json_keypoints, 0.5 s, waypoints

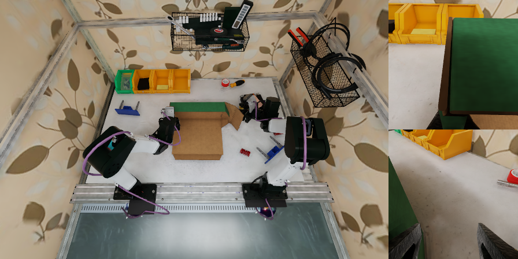R 418 -219 118, 65 68 -34, 73 -69 1, 48. L 379 145 112, 94 -1 -35, -1 -100 -1, 8. Camera -114 -4 840, 49 3 -87, 0 -100 -4
{"right": {"points": [340.5, -300.3, 159.3, 393.6, -195.4, 117.7, 443.1, -242.1, 118.6]}, "left": {"points": [267.0, 145.9, 154.2, 379.2, 130.8, 112.0, 379.5, 159.2, 112.2]}}

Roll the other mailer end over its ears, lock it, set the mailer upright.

{"right": {"points": [297.4, -284.5, 157.0, 323.0, -169.7, 115.3, 382.5, -203.3, 115.3]}, "left": {"points": [267.2, 146.2, 155.0, 379.5, 135.1, 113.1, 379.7, 155.1, 113.3]}}
